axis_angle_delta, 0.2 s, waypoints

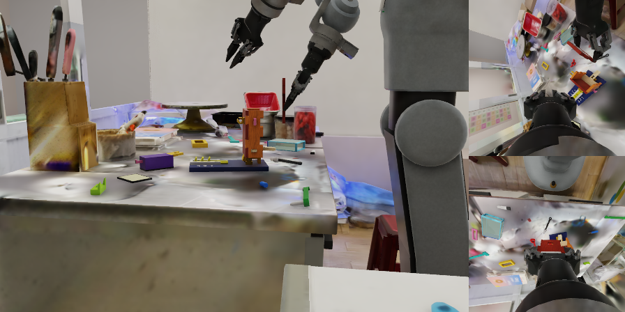R 326 -101 148, 48 13 -87, -7 99 11, 87. L 464 -38 275, 53 -52 -67, -53 41 -74, 22. Camera 256 1110 236, 17 -97 -18, -99 -17 0

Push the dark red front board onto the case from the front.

right position: -0.6 3.6 -4.2; rotation: -0.57 -0.19 0.80 7.9; gripper: 4.6
left position: -0.5 1.0 -0.8; rotation: 0.54 -0.36 -0.76 11.7; gripper: 2.2
